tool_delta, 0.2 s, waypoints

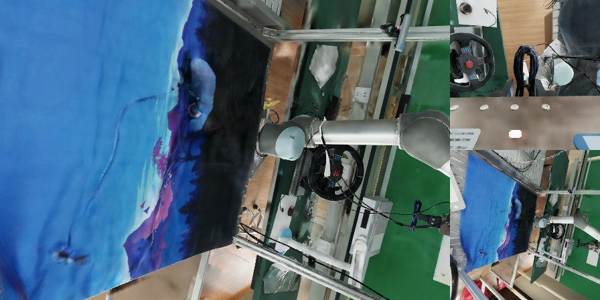R 1060 29 -523, 1 100 0, -93 1 37, 29. Camera 577, 75 58 -33, 61 -79 0

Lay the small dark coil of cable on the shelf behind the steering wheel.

R557404524499500500471
